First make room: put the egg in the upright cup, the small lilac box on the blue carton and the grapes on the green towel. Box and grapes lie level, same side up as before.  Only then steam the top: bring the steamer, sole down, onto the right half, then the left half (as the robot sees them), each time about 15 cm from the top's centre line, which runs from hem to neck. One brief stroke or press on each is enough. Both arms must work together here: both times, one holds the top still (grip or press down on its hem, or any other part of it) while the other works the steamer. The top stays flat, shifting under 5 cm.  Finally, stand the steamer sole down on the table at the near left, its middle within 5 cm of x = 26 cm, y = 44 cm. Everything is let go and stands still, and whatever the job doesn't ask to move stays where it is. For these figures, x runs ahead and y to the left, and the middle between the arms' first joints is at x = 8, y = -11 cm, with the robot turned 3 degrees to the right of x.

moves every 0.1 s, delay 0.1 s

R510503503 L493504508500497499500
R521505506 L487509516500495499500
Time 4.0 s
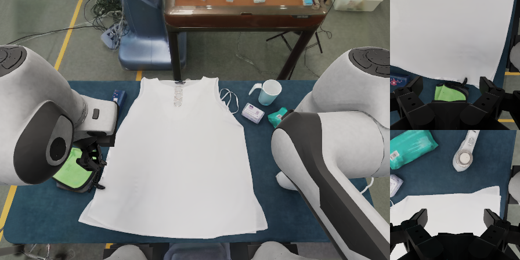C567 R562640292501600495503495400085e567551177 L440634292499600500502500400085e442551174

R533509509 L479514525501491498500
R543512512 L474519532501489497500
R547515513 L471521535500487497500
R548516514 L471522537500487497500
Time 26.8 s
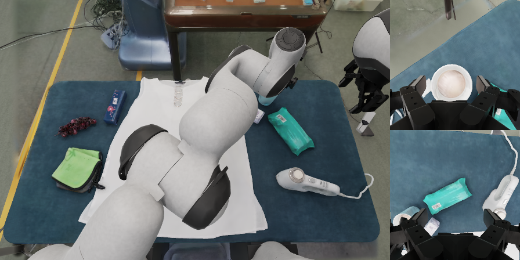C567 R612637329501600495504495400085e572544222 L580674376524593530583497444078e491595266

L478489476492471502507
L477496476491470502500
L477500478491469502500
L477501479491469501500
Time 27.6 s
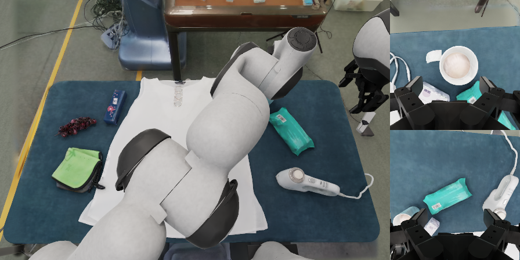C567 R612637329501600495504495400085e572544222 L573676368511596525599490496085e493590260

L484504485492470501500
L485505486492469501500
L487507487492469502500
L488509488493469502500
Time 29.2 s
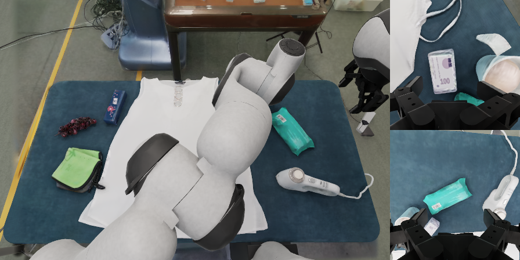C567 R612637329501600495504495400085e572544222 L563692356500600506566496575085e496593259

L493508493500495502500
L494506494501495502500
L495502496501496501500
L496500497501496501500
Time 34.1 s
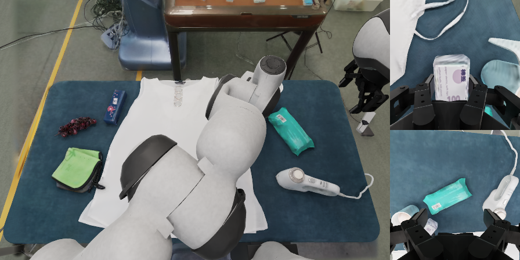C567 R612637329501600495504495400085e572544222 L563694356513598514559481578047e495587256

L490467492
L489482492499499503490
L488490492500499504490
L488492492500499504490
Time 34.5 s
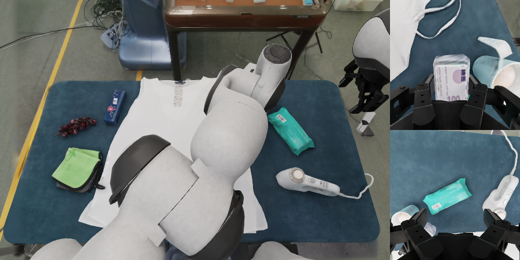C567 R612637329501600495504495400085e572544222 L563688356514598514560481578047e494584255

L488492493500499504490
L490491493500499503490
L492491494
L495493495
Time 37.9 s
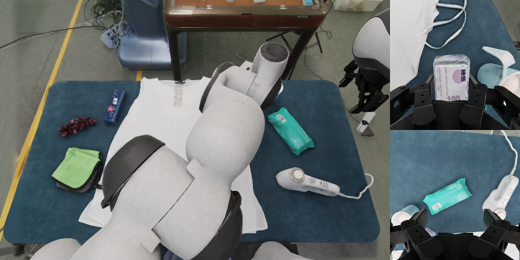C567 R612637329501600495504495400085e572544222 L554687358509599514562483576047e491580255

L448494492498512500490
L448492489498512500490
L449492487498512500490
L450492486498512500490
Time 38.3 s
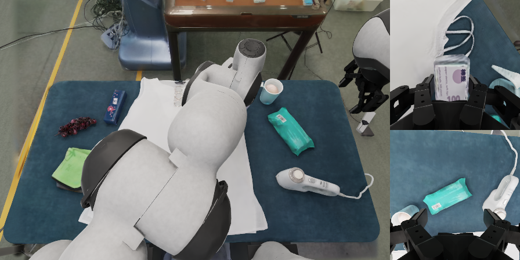C567 R612637329501600495504495400085e572544222 L539687360508599513570485570047e486576256

L451493486498513500490
L451493486498513500490
L451494487498513500490
L451494487498513500490
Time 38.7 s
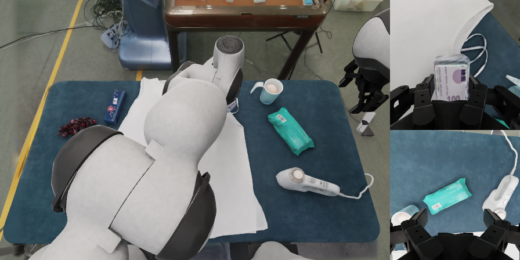C567 R612637329501600495504495400085e572544222 L525687361508599511577487562047e480571256

L451494488498513500490
L451493488498513500490
L452493488499513500490
L452493488499513500490
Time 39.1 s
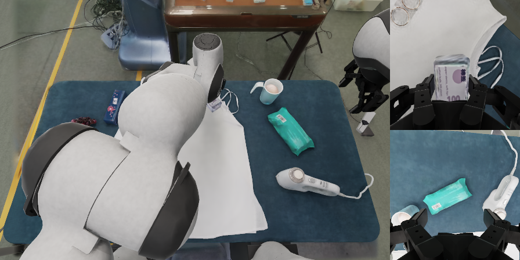C567 R612637329501600495504495400085e572544222 L510687362508599509583489554047e474568257

L453493488499513500490
L453494488499513500490
L453494489499513500490
L453494489499513500490
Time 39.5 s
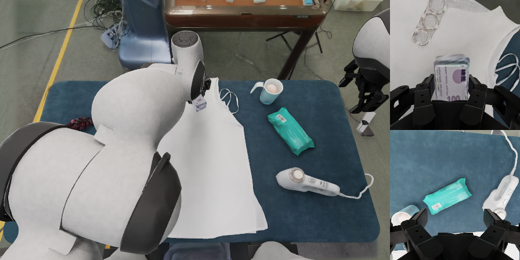C567 R612637329501600495504495400085e572544222 L494686362508599507589490544047e468565258

L453494489499513500490
L454493489499513500490
L454493489499513501490
L455493489499513501490
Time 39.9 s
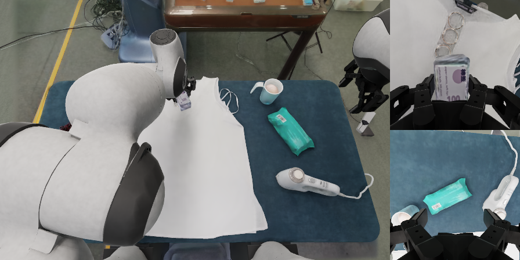C567 R612637329501600495504495400085e572544222 L481686363507600506593491535047e463564258

L455494488498513501490
L455494488498514500490
L455494488497514500490
L455494488497513500490
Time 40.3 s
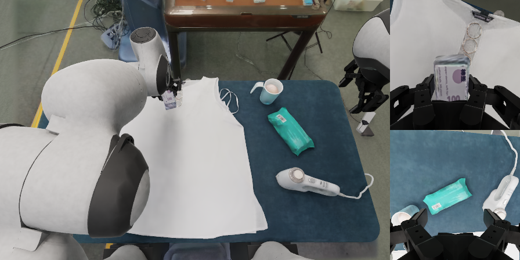C567 R612637329501600495504495400085e572544222 L467686364506600506597493525047e458563259

L456493488497513500490
L456493488497513501490
L456493487497513501490
L457493488497513501490
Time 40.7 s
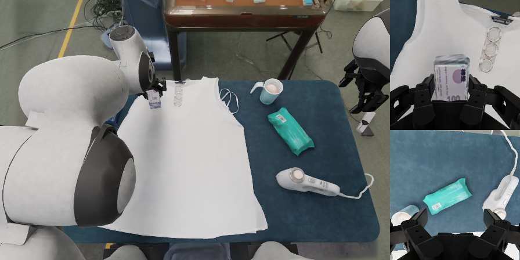C567 R612637329501600495504495400085e572544222 L452686365505600505599495514047e453563260

L456493488497513500490
L456493489497513500490
L455493490497513500490
L456493492497513501490
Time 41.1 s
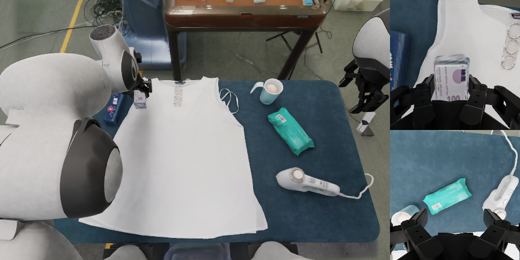C567 R612637329501600495504495400085e572544222 L438686365504600504600496504047e449562261

L456492493497513501490
L457493495497513501490
L457494496496513501490
L456497497496512501490
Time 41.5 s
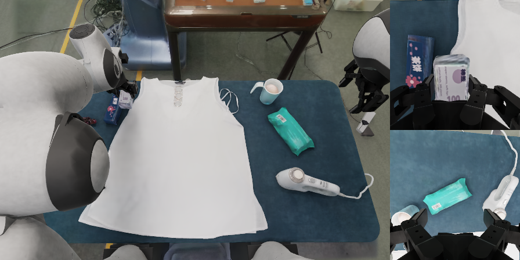C567 R612637329501600495504495400085e572544222 L424685365503600503600498493047e444563262

L457501498497512501490
L469503498497509500490
L477511498497508500490
L484516498497507500490
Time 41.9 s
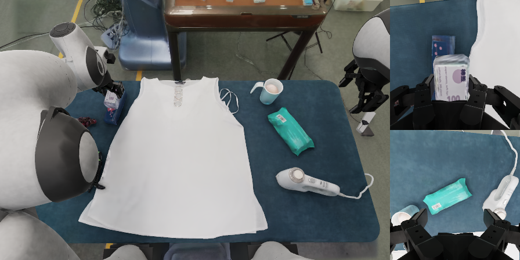C567 R612637329501600495504495400085e572544222 L412685365502600502599499485047e440564263

L489517498497506500490
L493518499497505500490
L496517500498504499490
L499515501499503499490
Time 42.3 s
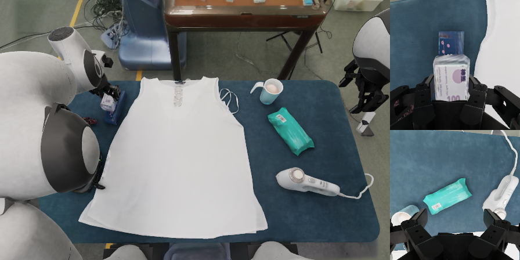C567 R612637329501600495504495400085e572544222 L409690364501600500598499482047e439566266

L500513501
L501512501
L502508501
L502508501
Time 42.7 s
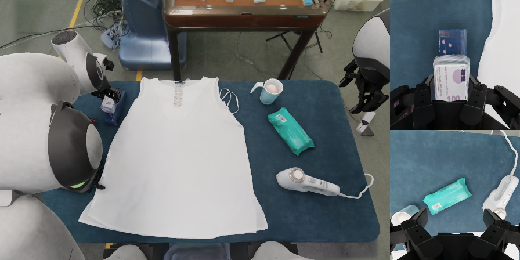C567 R612637329501600495504495400085e572544222 L408693364500600499598500481047e439568267

L503508501
L503509501
L503507501
L503505501
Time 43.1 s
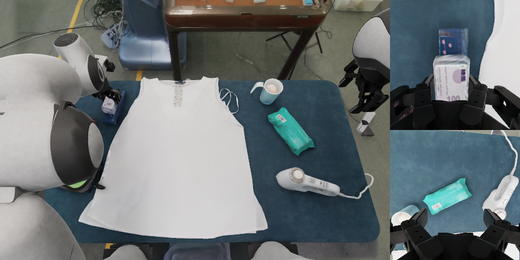C567 R612637329501600495504495400085e572544222 L408695364500600499598500481047e439569268

L503504501
L503504501
L503504501501501498524
L503504501500501499524
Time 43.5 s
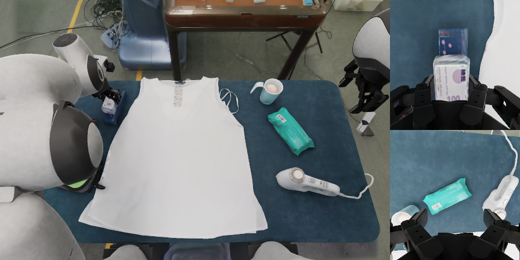C567 R612637329501600495504495400085e572544222 L408695364501600499598499480047e439569268

L503504501500501499524
L503503501500500500517
L501500500500500500508
L499497500
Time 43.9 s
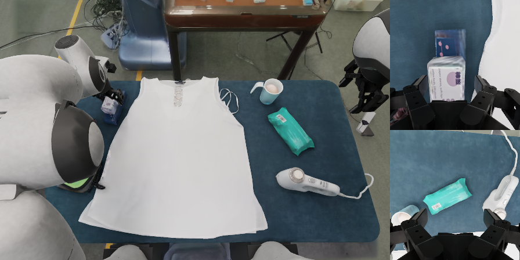C567 R612637329501600495504495400085e572544222 L409697364502600499598498479070e439570269

L499496500
L499496499
L499497498
L499498497
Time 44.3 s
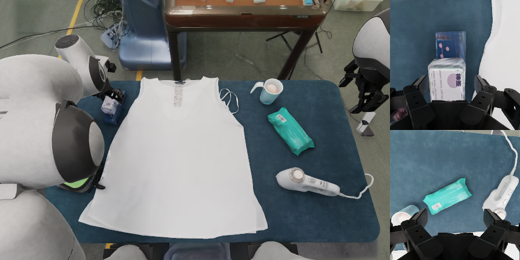C567 R612637329501600495504495400085e572544222 L409696365502600500598498479070e439570269

L499498497
L500498497
L500498497
L500498497
L501498497
L501498497
L501498497
L501499497
L501499497
L501500498
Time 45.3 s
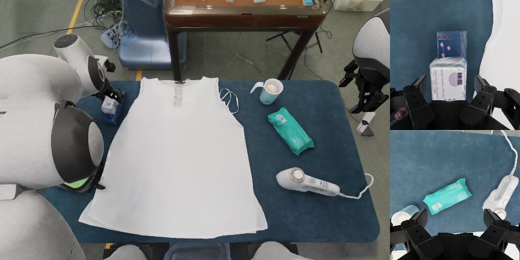C567 R612637329501600495504495400085e572544222 L409696365502600500598498480070e439569269

L501500498
hold
hold
hold
hold
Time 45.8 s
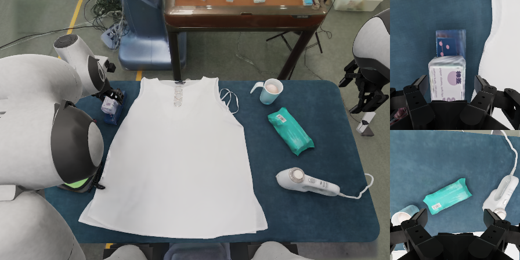C567 R612637329501600495504495400085e572544222 L409696364502600499598498480070e439569268

hold
L499488500
L499476500
L496464498500503500515
L492456496500506500515
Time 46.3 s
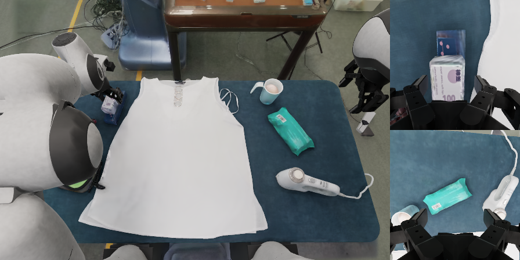C567 R612637329501600495504495400085e572544222 L409692364502600499598498480073e439567267

L480462490500514501512
L469472484500520501500
L461488478500524501500
L457501475500526501500
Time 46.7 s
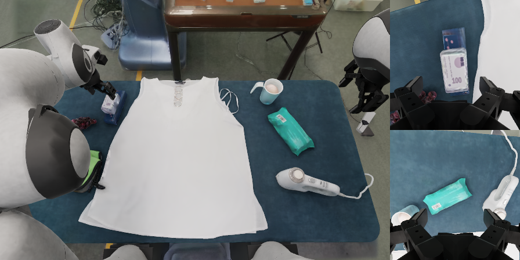C567 R612637329501600495504495400085e572544222 L403681361502600500594498465085e437563262

L456508475500528501500
L458510478500529501500
L460510481502529501500
L461509484502529501500
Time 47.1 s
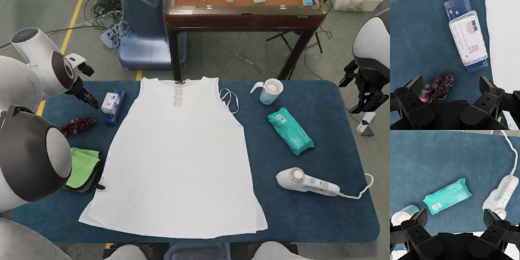C567 R612637329501600495504495400085e572544222 L390683352502600497581497441085e432561259

L461509484503529501500
L461509484503528502500
L472506490503521502500
L476509492503516502500
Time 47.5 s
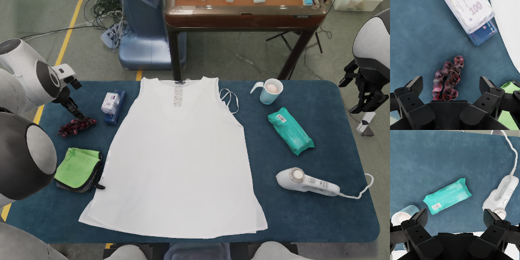C567 R612637329501600495504495400085e572544222 L378686345501600498562497422085e427561258

L480511495503514501500
L481513496502512501500
L483512498502509501500
L484513500502507502500
